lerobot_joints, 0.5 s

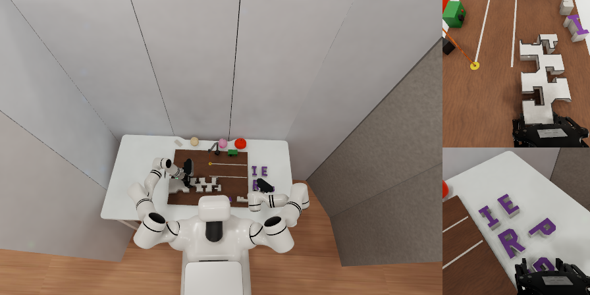R joints 42 86 -164 -115 21 89 134, 286 -262 73, 38 -24 -89, -61 -79 -5, 58. L joints -40 -97 113 51 -73 -68 75, 367 171 38, 3 -35 -94, -100 -8 -1, 53. Camera -140 -18 1452, 48 0 -88, 3 -100 1
{"right_j1.pos": 42.4, "right_j2.pos": 86.1, "right_j3.pos": -164.0, "right_j4.pos": -115.3, "right_j5.pos": 21.0, "right_j6.pos": 89.3, "right_j7.pos": 134.3, "right_grip.pos": 94, "left_j1.pos": -39.7, "left_j2.pos": -97.0, "left_j3.pos": 112.7, "left_j4.pos": 51.1, "left_j5.pos": -73.4, "left_j6.pos": -68.0, "left_j7.pos": 75.3, "left_grip.pos": 86}

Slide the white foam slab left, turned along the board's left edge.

{"right_j1.pos": 34.2, "right_j2.pos": 82.0, "right_j3.pos": -168.4, "right_j4.pos": -117.7, "right_j5.pos": 4.2, "right_j6.pos": 80.1, "right_j7.pos": 117.5, "right_grip.pos": 96, "left_j1.pos": -33.6, "left_j2.pos": -92.3, "left_j3.pos": 109.8, "left_j4.pos": 51.7, "left_j5.pos": -75.1, "left_j6.pos": -67.1, "left_j7.pos": 74.6, "left_grip.pos": 84}
